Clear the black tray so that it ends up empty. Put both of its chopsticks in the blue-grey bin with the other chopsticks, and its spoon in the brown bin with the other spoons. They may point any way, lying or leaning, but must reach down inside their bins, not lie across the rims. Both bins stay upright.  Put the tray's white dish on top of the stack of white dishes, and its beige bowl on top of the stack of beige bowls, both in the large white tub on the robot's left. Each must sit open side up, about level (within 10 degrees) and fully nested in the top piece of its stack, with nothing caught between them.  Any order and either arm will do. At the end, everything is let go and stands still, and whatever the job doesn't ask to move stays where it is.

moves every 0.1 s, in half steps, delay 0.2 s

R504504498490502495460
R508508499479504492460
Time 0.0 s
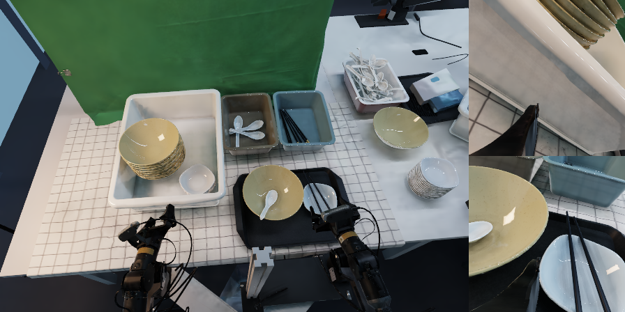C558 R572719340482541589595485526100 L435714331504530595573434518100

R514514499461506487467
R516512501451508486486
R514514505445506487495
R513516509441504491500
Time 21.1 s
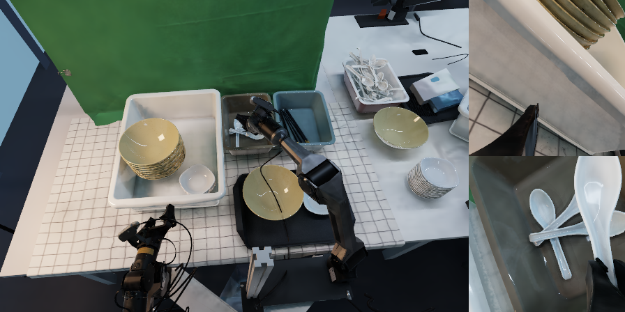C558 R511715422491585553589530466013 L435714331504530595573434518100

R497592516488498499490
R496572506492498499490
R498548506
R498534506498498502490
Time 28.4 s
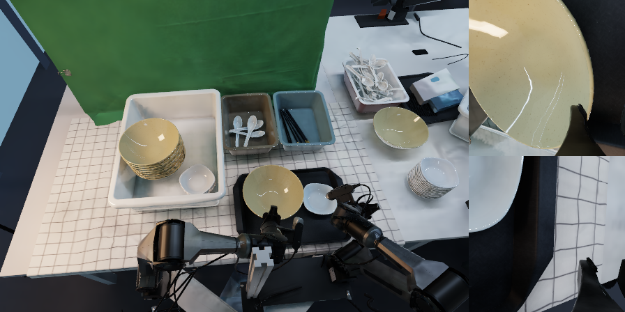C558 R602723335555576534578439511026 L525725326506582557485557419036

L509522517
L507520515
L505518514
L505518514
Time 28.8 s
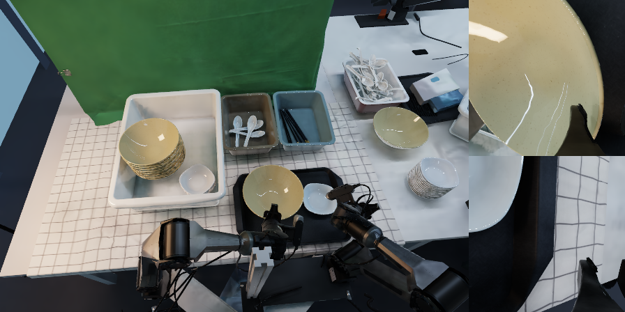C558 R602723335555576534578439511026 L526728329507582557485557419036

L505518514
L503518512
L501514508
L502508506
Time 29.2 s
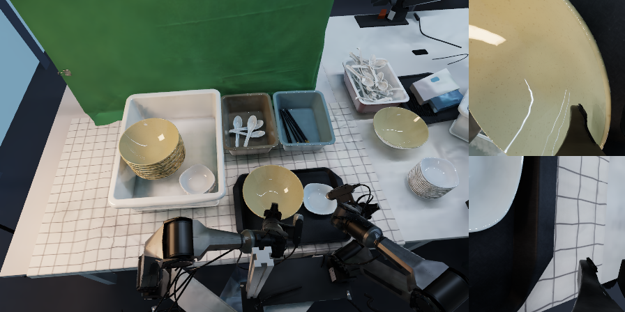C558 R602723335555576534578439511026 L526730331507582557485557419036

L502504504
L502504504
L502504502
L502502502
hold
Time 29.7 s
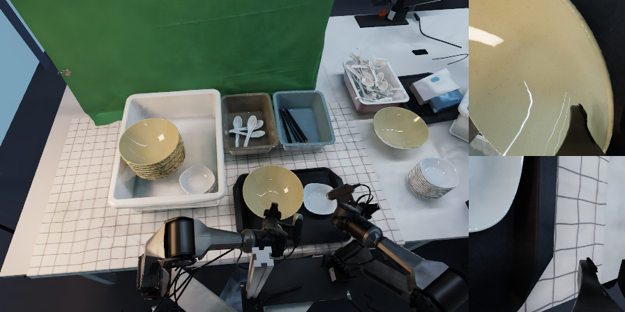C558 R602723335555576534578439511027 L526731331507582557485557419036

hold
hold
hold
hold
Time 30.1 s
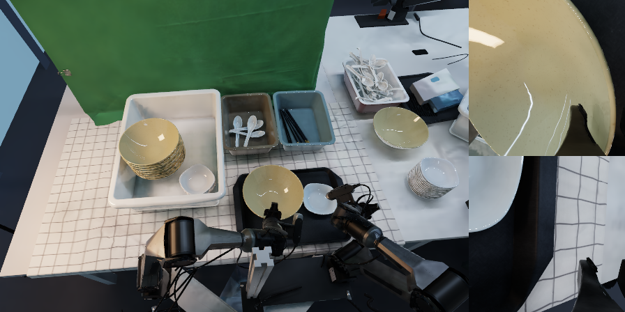C558 R602723335555576534578439511027 L527731331508582557486557419036

L500500500500500500465
L500500500500500500465
L500500500500500500480
hold
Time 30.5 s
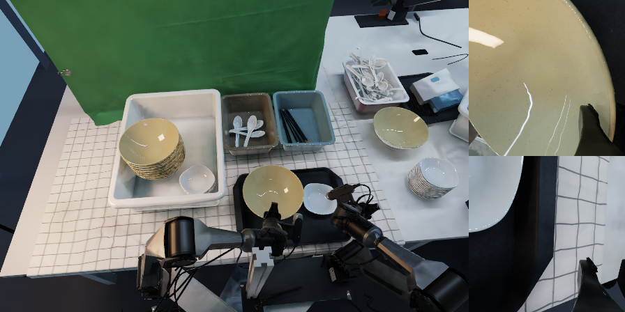C558 R602723335555576534578439511027 L527732331507582556486557419012

L502496500
L502496500
L502496500
L500458500
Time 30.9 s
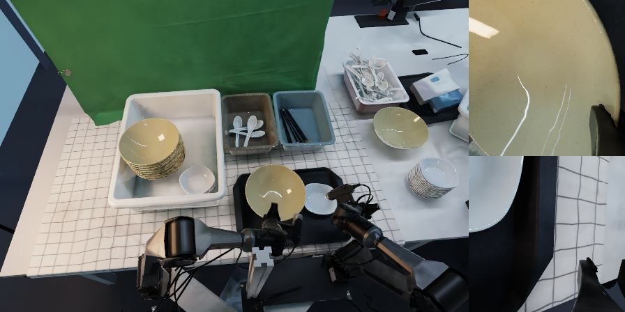C558 R602723335555576534578439511027 L527732331508582556485557419003

L502422500
L502390500
L502366502
L502396502
L500436502
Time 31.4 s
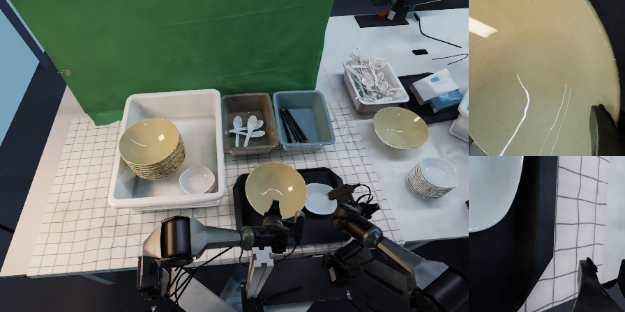C558 R602723335555576534578439511027 L527724331506583555485555418003

L500470500
L502482498
L504480500
L504480500
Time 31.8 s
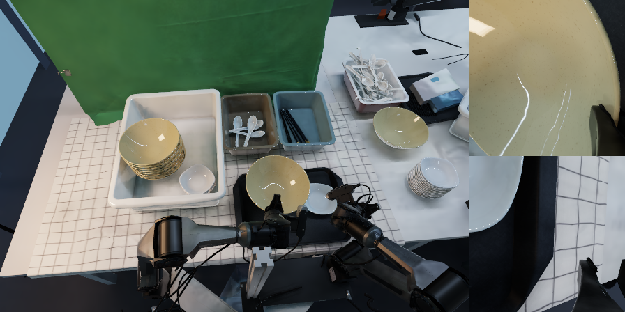C558 R602723335555576534578439511027 L527716331506583555485556418003

L504482500
L504484500
L502490500
L500494502
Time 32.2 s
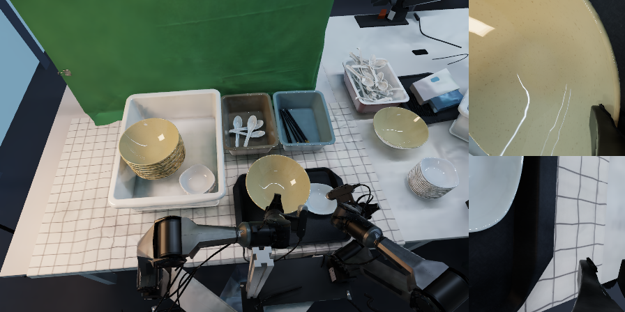C558 R602723335555576534578439511027 L527715331507583556485556418003

hold
hold
hold
hold
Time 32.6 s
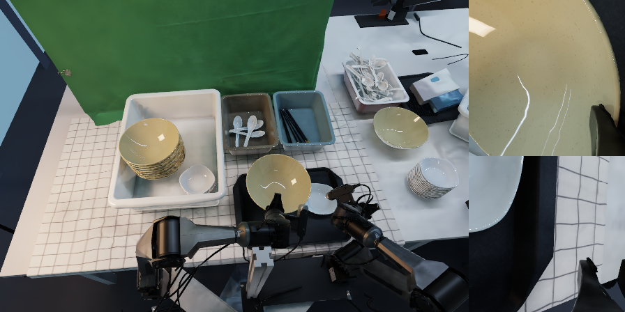C558 R602723335555576534578439511027 L527714331508583556485556419003

L479480508502498498498
L457460517504498496498
L421430532507494493498
L394412544509492491498
L375406552509488491498
L369410554509488493498
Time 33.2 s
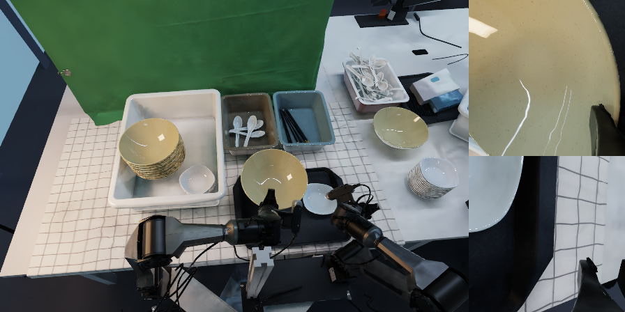C558 R602723335555576534578439511027 L521705333511581557488558420003

L365422551504490494498
L363432551502492496498
L359446551498492498498
L359456551496492500498
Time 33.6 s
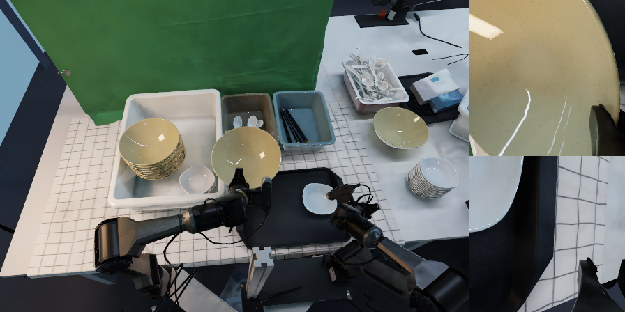C558 R602723335555576534578439511027 L499688342511578562498563422003

L357470551494492502498
L359480551492494503498
L359492553490496505498
L365498555488498503498
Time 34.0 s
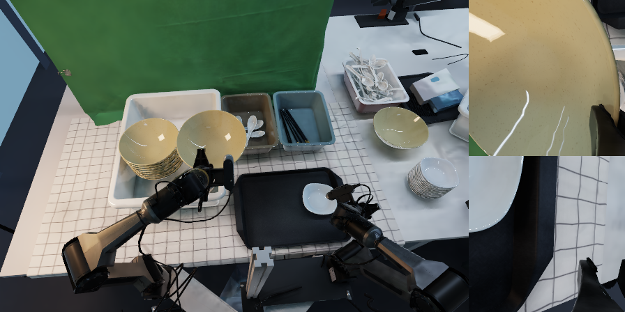C558 R602723335555576534578439511027 L473679351506579561504561421003

L369498560490498501498
L370494564492498499498
L370494570494498502498
L366500573492496501498
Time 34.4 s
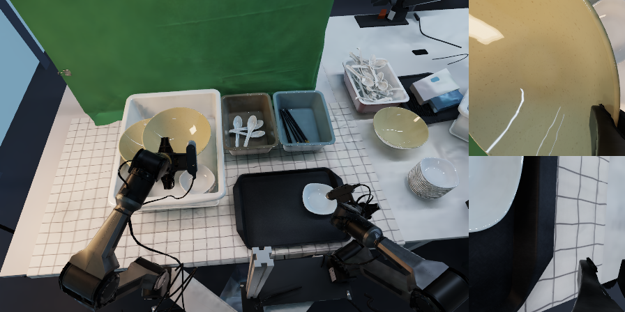C558 R602723335555576534578439511027 L446679358499585553506553416003

L389502563492498501498
L413502553494498498498
L457500539
L490500527504502494498
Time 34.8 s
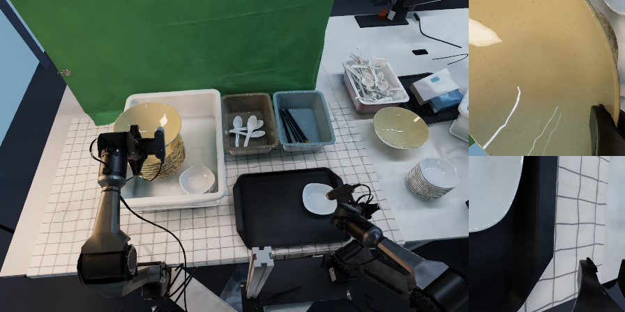C558 R602723335555576534578439511027 L423679367493588547507548412003

L506498521507502493498
L510498521507502493498
L510498521507502493498
L511498519507502493498
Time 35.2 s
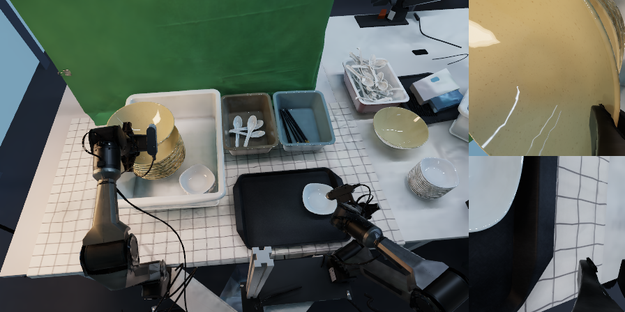C558 R602723335555576534578439511027 L418680369493589545507546411003

L509498519506500495498
L503496514
L501498510
L500498504
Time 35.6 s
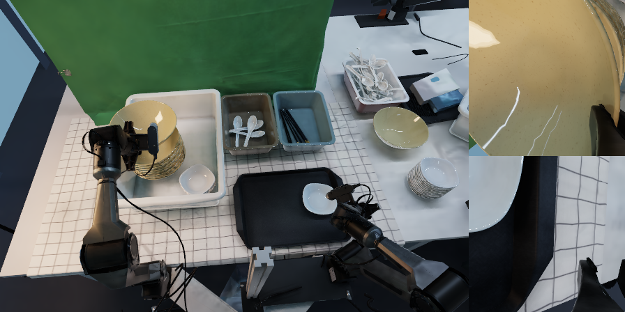C558 R602723335555576534578439511027 L420680370496588547507547412003

hold
hold
hold
L494530498502500498498
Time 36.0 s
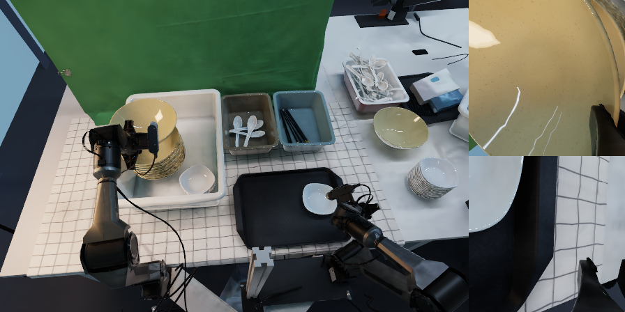C558 R602723335555576534578439511027 L420680371496588548507548413003

L491556493504500494498
L487572491504500494498
L493554489
L497542492
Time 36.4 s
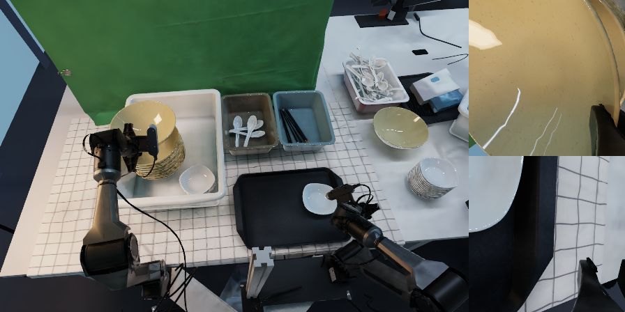C558 R602723335555576534578439511027 L418685371497587549510549413003

L500534494506502500498
L500532496504504500498
L500530494
L500526494
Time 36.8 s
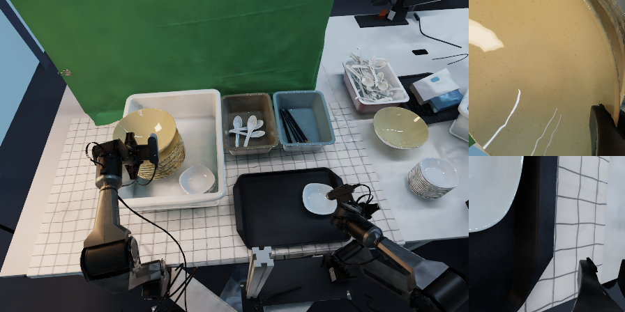C558 R602723335555576534578439511027 L418693370498587550511550414003

L502522494
L502520494502502500498
L502518494
L502518494
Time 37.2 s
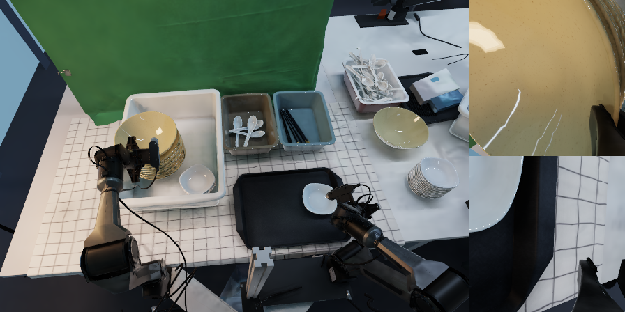C558 R602723335555576534578439511027 L417697370499586550510550414003

L500516494
L502510494
L502504494
L502502494
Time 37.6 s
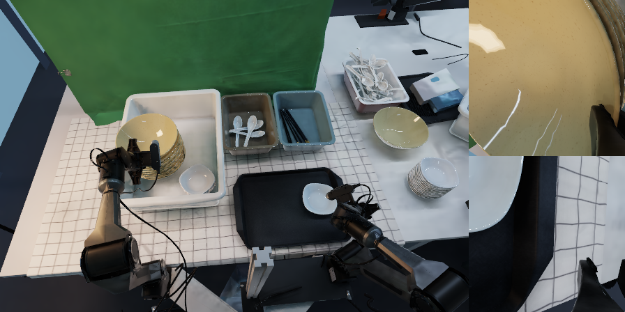C558 R602723335555576534578439511027 L417700370499586551510551414003

L502502494
L503502492
L503502492
L502500494
hold
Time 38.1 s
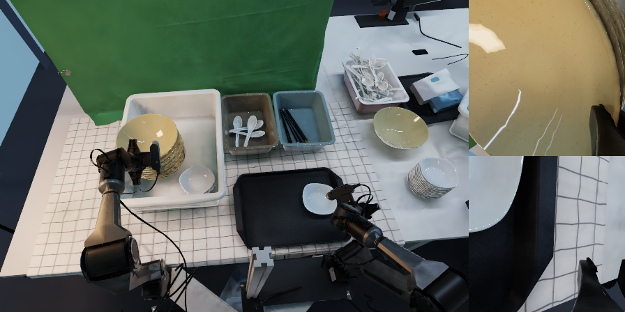C558 R602723335555576534578439511027 L417700370499586551510551415003

hold
hold
hold
L500502498500500500514
L500502498500500500514
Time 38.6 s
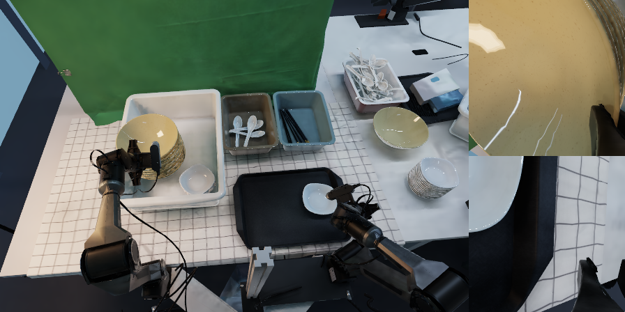C558 R602723335555576534578439511027 L417700370499586551509551415003

L500502498498500500510
L502514494494500498500
L502514494492500497500
L500514494494500498500
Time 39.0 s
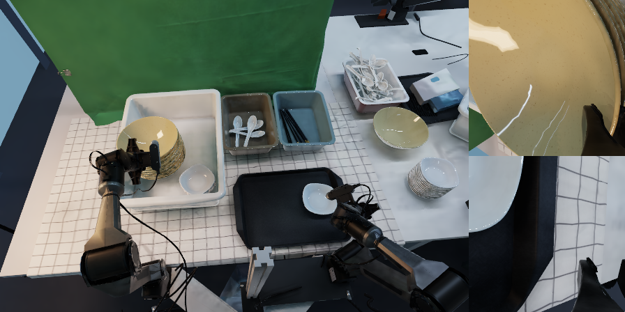C558 R602723335555576534578439511027 L417698370499584554509554416016

L500512494494500500500
L500510496
L502510498
L500510498
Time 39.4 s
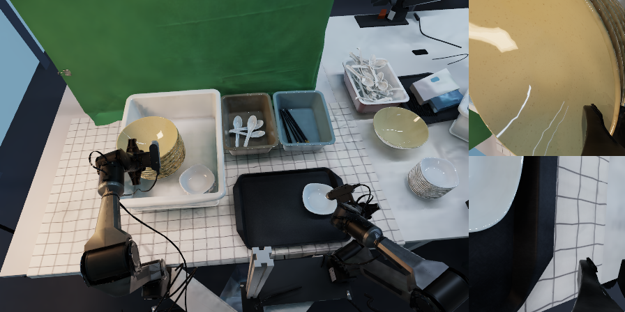C558 R602723335555576534578439511027 L417699370499584553510553416016

L498508498
L498508498
L498506498
L498506500
L500504500
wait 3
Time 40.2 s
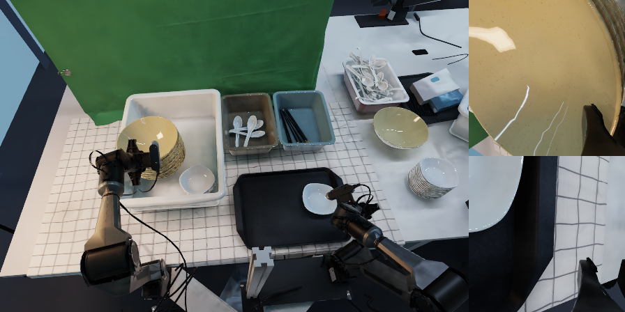C558 R602723335555576534578439511027 L417699370499585553510552415016

R481504509500486500500 L500492494
R462506517500474500500 L501482488
R434512525500454500500 L502456472
R413516529500440500500 L501432458
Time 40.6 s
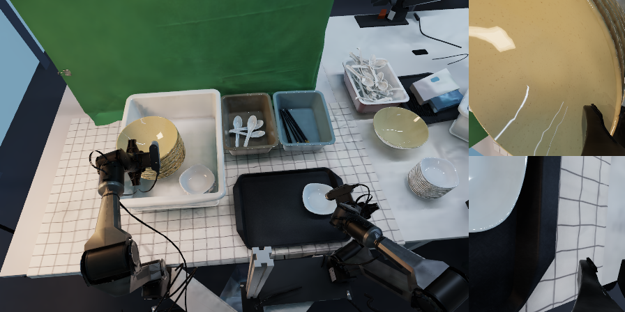C558 R600723335554576536578439515027 L417699369499585552510552415016

R398518524502432500500 L473422442504488500500
R392518517502430502500 L441422431508474501500
R391518503502430502500 L414442427508464503500
R390518493500430502500 L404458428508458503500
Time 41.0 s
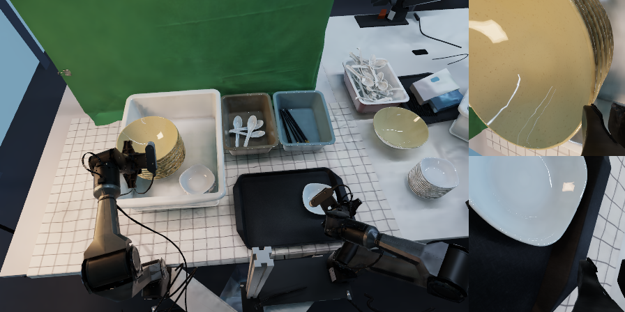C558 R586726339539576551568438540027 L415694363498587549514548414016

R409516487500442502500 L416466441508464503500
R427512484500454502500 L436472453508472503500
R459508491500474502500 L466476471508486503500
R480504494500488502500 L491478487508494503500
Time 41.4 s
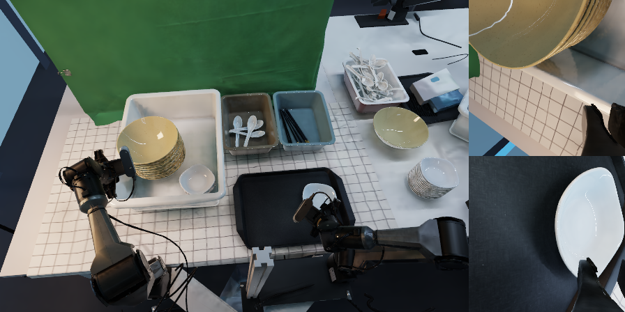C558 R570729338518576562549438562027 L399690352486587547533549419016

R492502499 L504478496508500503500
L508478497508500503500
L508480499508500503500
L508480499508502501500
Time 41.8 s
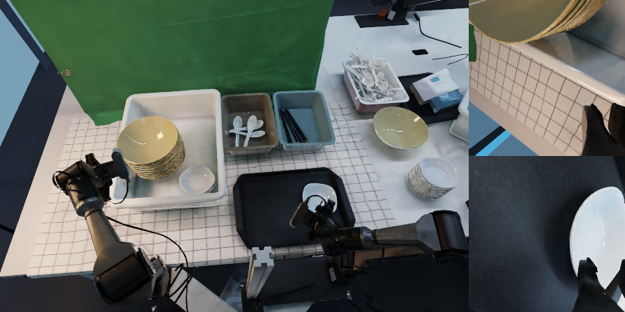C558 R566729337512576563544439565027 L395689349483587546537549421016

L506484498506502500500
L504490500
L502494500
hold
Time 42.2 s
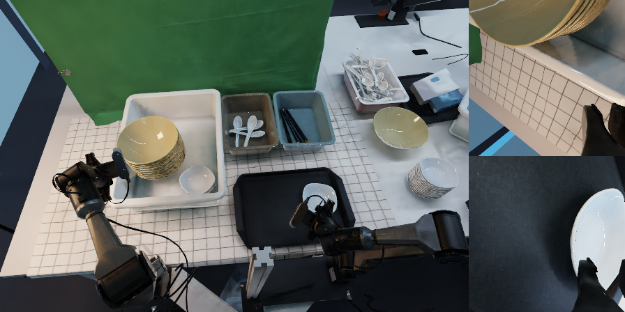C558 R566729337512577563544439566027 L397687349484586549536551422016

hold
hold
hold
R498520498
R494540496
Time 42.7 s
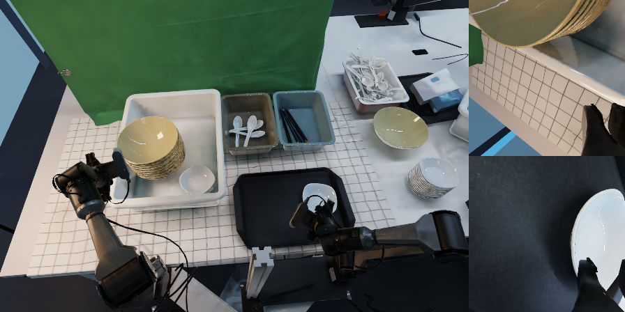C558 R566729337512577563544439566027 L397687349484586549535552422016

R495548508
R495544518
R496534522
R499520516
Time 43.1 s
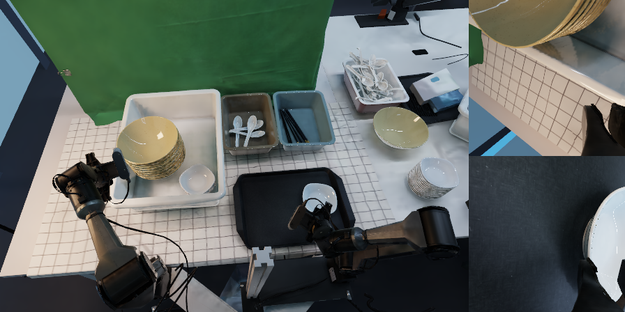C558 R566735338513576563543438566027 L397687349484586549535552422016

R501516514
R503514514
R503516514
R503514512
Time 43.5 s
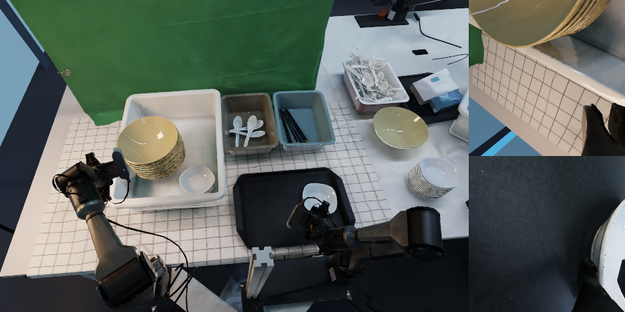C558 R565739340511577563543439566027 L397687349484586549535552422016

R503514512
R503512512
R503512512
R503506508
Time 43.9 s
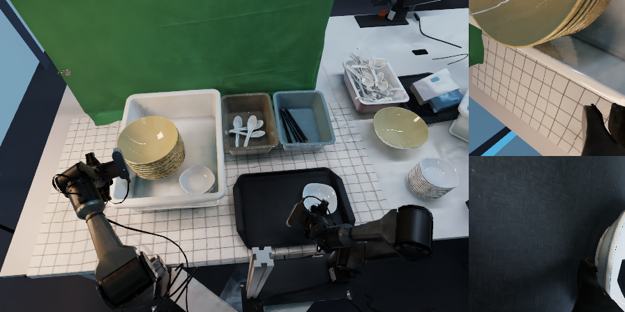C558 R566742342511577563543439566027 L397687349484585549535552422016

R502502504
hold
R504500500
R504500500
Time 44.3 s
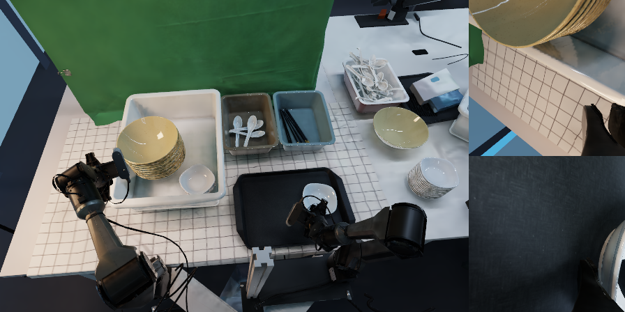C558 R566743343512577563543439567027 L397687349484585549535552422016

hold
hold
hold
hold
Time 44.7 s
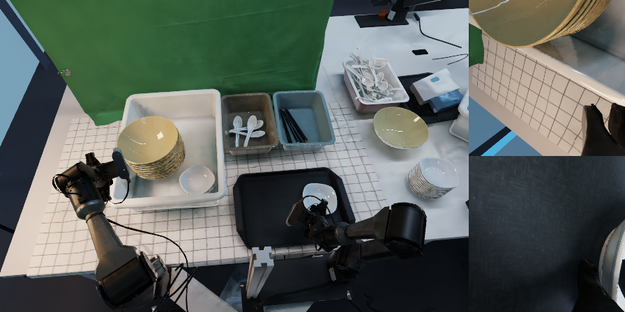C558 R566743343512577563543439566027 L397687349484585549535552422016

R502498502500500500474
R502498502500500500474
R500498500500500500486
R495506494
R493510491496498504500
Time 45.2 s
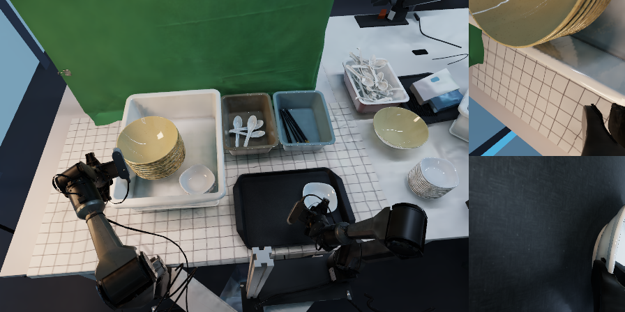C558 R568742345514574565543436564004 L397687349484585549535552422016

R491508491496498504500
R493474491496498504497
R495438492
R496408494
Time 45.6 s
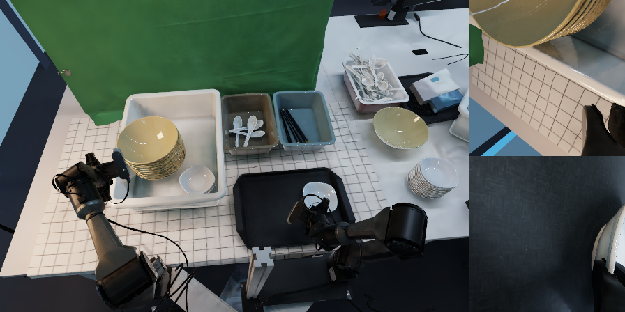C558 R567741345514574565543436564004 L397687349484585549535552422016

R504392500
R516420505503504490498
R520454504503504490498
R518478503503504492498
